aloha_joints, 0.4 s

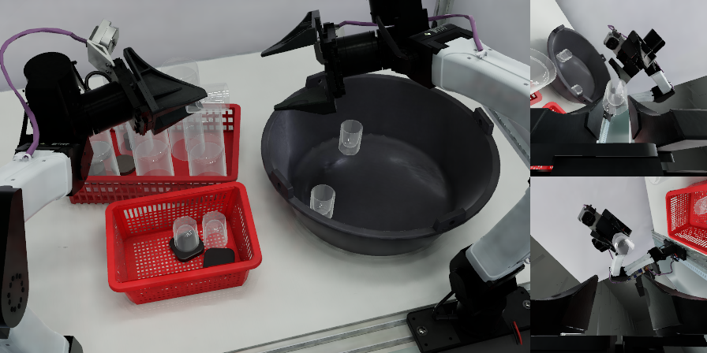R joints 15 74 62 -13 -58 88, 268 -63 317, 24 94 -23, -39 -13 -91, 75. L joints -17 77 45 37 56 -66, 284 53 294, 29 -96 5, -46 -10 88, 39. Camera -434 140 885, 67 -18 -72, -26 -97 0
[-0.291, 1.342, 0.788, 0.648, 0.982, -1.152, 0.43, 0.262, 1.300, 1.080, -0.229, -1.021, 1.536, 0.83]

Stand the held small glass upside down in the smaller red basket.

[-0.216, 1.379, 1.112, -0.277, 1.198, -0.269, 0.00, 0.270, 1.321, 1.209, -0.813, -0.676, 1.289, 0.82]
